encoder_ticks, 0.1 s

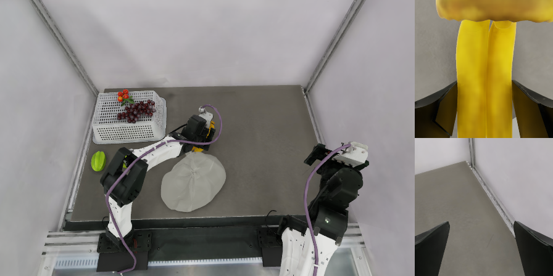R joints -27 26 46 -26 -1 0, 212 -407 316, 89 -43 -13, -43 -90 -1, 86. L joints -38 115 78 -8 -7 -6, 414 4 66, 62 -34 -71, -48 -88 -1, 65. Camera -90 -1 969, 49 -2 -87, -3 -100 1
1745,2339,2568,1747,2036,2050,86,1612,3361,2938,1958,1966,1980,65

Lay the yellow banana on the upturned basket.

1745,2339,2568,1747,2036,2050,87,1609,3252,2904,1953,1969,1983,25
